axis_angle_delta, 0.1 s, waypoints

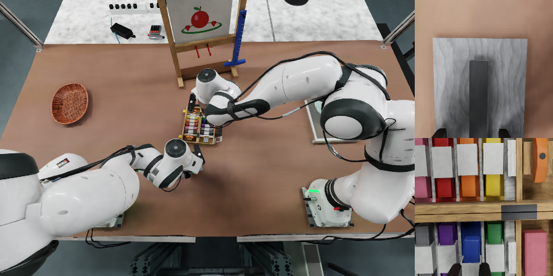R 388 20 51, 0 -1 -100, 99 -10 0, 17. L 131 144 14, 2 3 -100, -93 -36 -3, 45. Camera -58 18 928, 36 1 -93, 0 -100 -1

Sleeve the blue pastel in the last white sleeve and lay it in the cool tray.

right position: 0.1 0.7 -1.1; rotation: 0.97 0.23 -0.06 0.5; gripper: 0.0
left position: 0.1 -1.6 0.2; rotation: -0.80 0.43 -0.41 2.0; gripper: 4.4
